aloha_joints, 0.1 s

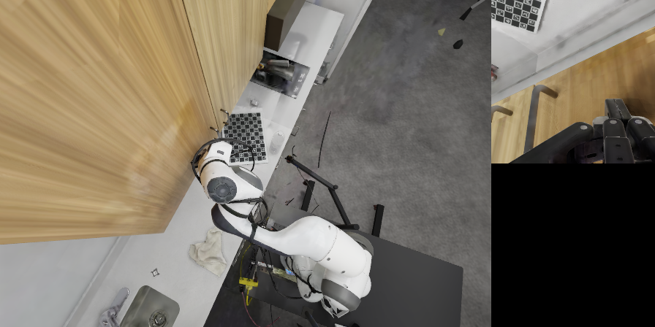R joints 24 -18 -38 -102 -33 121 36, 557 -273 582, 46 -43 -77, 68 74 -1, 3. Camera 317 -65 1337, 10 -28 -96, -94 -35 0
[0.427, -0.321, -0.660, -1.778, -0.577, 2.112, 0.626, 0.03]

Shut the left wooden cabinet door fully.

[0.395, -0.449, -0.615, -1.908, -0.658, 2.123, 0.665, 0.49]
